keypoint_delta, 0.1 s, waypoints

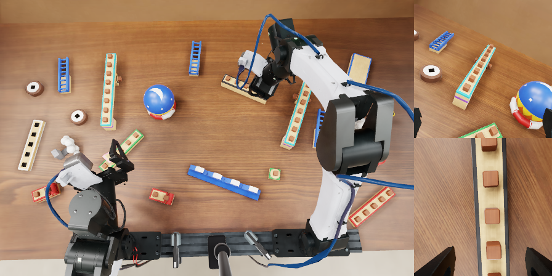R 156 717 396, -28 95 14, 46 0 89, 56. L -259 612 161, -25 23 94, 89 -32 32, 92. Camera 780, 0 95 30, 100 0 0

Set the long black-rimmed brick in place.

R492506508500498500491499494
